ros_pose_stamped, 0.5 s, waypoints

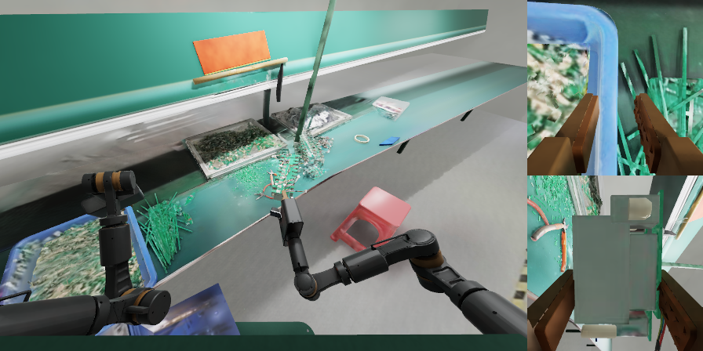R 522 -77 154, 99 11 -1, 1 0 100, 39. L 522 518 103, 39 34 -86, 65 -76 -1, 20. Base. Camera 103 -2 661, 73 0 -69, 0 -100 0
right_pose: {position: {x: 0.5216, y: -0.0771, z: 0.1540}, orientation: {x: 0.475, y: 0.527, z: 0.526, w: 0.470}}
right_gripper: {position: 0.0394}
left_pose: {position: {x: 0.5223, y: 0.5181, z: 0.1028}, orientation: {x: -0.904, y: -0.332, z: -0.250, w: 0.097}}
left_gripper: {position: 0.0201}
base: {forward: 0.0000, left: 0.0000, turn_left: 0.000}

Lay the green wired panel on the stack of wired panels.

right_pose: {position: {x: 0.5215, y: -0.0772, z: 0.1539}, orientation: {x: 0.475, y: 0.526, z: 0.526, w: 0.470}}
right_gripper: {position: 0.0000}
left_pose: {position: {x: 0.5223, y: 0.5181, z: 0.1028}, orientation: {x: -0.904, y: -0.333, z: -0.250, w: 0.097}}
left_gripper: {position: 0.0197}
base: {forward: 0.0052, left: -0.0036, turn_left: 0.049}
